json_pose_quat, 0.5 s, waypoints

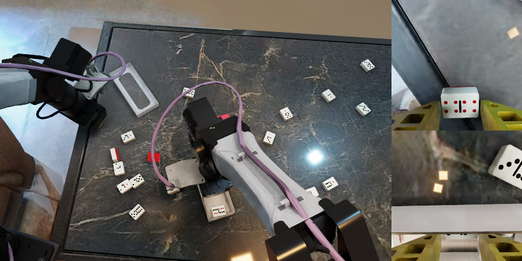R 260 -63 27, -7 8 -99, 84 54 -2, 33. L 341 258 16, 18 -5 -98, -26 -96 0, 34. Camera 96 -82 729, 36 10 -93, 28 -96 0
{"right": {"position": [0.260, -0.063, 0.027], "rotation": [0.049, -0.479, -0.876, -0.017], "gripper": 0.033}, "left": {"position": [0.341, 0.258, 0.016], "rotation": [0.012, 0.987, -0.132, 0.094], "gripper": 0.034}}

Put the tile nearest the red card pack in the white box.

{"right": {"position": [0.262, -0.066, 0.044], "rotation": [0.047, -0.479, -0.876, -0.017], "gripper": 0.034}, "left": {"position": [0.341, 0.258, 0.023], "rotation": [0.012, 0.987, -0.132, 0.096], "gripper": 0.024}}
